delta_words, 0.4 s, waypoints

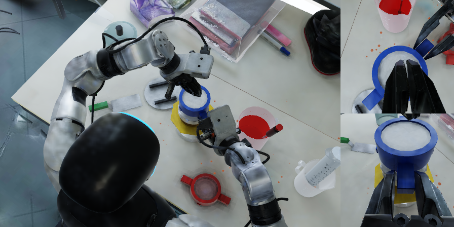R 86 778 380, -41 42 81, 89 0 45, 18. L 66 726 423, 59 79 -19, -31 0 -95, 0. Camera 927, 0 89 45, 100 0 0

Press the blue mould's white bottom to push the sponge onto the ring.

R down 12 tipaway 0 close 18 L down 17 away 1 tipaway 0
